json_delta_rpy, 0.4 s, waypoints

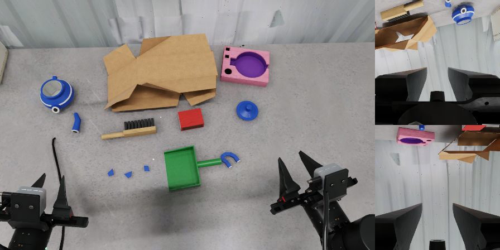R 250 -256 226, 96 19 -19, -19 98 3, 47. L 271 227 210, 95 -13 -29, 19 96 19, 35. Camera 139 -20 740, 38 -6 -92, -12 -99 1

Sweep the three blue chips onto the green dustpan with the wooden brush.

{"right": {"position": {"x": 14.2, "y": 23.5, "z": -29.8}, "rotation": {"roll": -5.9, "pitch": 2.4, "yaw": 21.0}}, "left": {"position": {"x": 44.8, "y": -33.0, "z": -44.6}, "rotation": {"roll": 23.4, "pitch": 11.2, "yaw": -12.9}, "grip": 0.28}}
